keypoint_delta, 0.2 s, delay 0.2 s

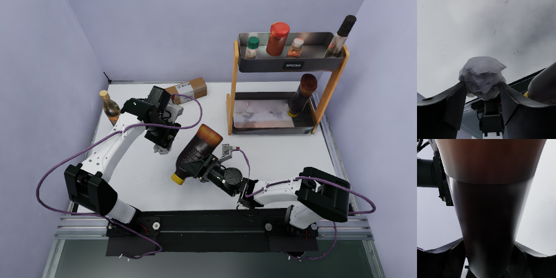R -71 768 344, -76 3 65, 27 93 27, 55. L -167 759 428, 17 95 26, 86 -2 -50, 49. Camera 949, 0 86 51, 100 0 0

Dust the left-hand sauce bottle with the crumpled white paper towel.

R481507514511537511489463489 L511437471482490538560488498
